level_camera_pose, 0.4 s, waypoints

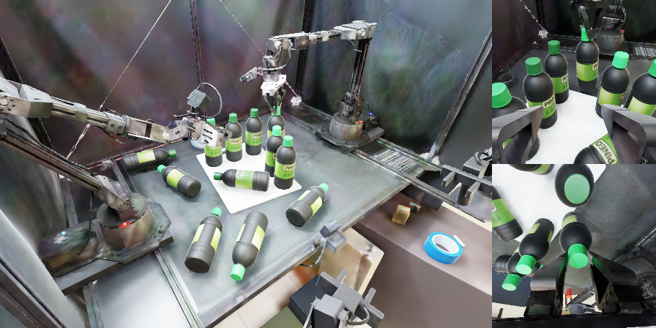R 111 389 871, 9 100 -3, 41 -1 91, 28. L -76 390 714, 64 33 70, 74 -1 -67, 66. Camera 604, 0 59 81, 100 0 0
R528597468509600497541499591028 L481597428564533570574499433066

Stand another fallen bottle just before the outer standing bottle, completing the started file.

R523598463509600497540499592000 L481597429564533570574499433066
